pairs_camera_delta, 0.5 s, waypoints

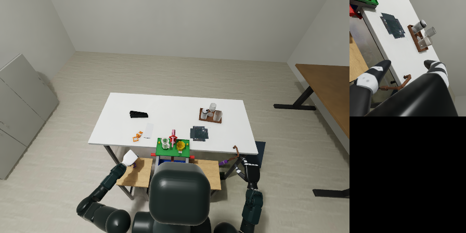R 398 278 980, -32 -45 83, 50 -83 -26, 50, tips 10 62 189, 26 129 188, 7 87 132, -14 98 127, -34 112 121. L -312 337 1226, 5 36 93, 46 -83 30, 45, tips 9 93 188, 0 143 196, 15 94 146, 37 102 140, 57 114 132. Camera 1134, 2 -62 -78

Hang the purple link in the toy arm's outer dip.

R: position x=+0 y=+2 z=+2 rotation rx=-0.5 ry=+0.1 rz=-0.2 grip=+4 thumb thumb_x=+0 thumb_y=+1 thumb_z=+0 index index_x=+0 index_y=+0 index_z=+0 | L: position x=-59 y=+34 z=+49 rotation rx=-14.2 ry=-8.4 rz=-7.6 grip=-3 thumb thumb_x=+0 thumb_y=+0 thumb_z=+0 index index_x=+0 index_y=+0 index_z=+0
